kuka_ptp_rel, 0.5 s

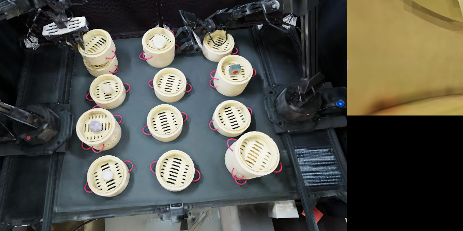R joints -58 36 11 -95 -54 50, 326 -51 31, -14 86 -50, -99 -17 -1, 41. L joints 67 -4 27 -7 65 -27, 278 318 125, -2 -12 -99, -9 99 -12, 13. Camera -290 -3 778, 37 -2 -93, -8 -100 -2

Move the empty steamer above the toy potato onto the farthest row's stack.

R: GRIP(0.0)
L: PTP_REL {A1 -14.67, A2 10.52, A3 -20.73, A4 0.83, A5 8.90, A6 -14.94}
L: GRIP(0.0)
